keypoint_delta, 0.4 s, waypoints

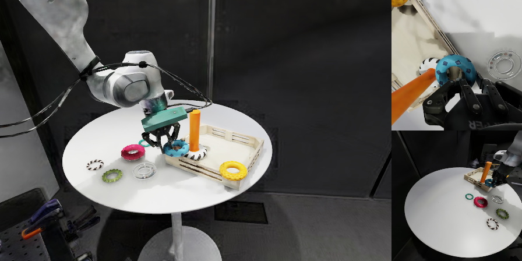R -104 444 668, 16 98 7, -91 17 -37, 29. Camera 520, 0 48 88, 100 0 0

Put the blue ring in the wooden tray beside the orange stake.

R500499500522496509479504492
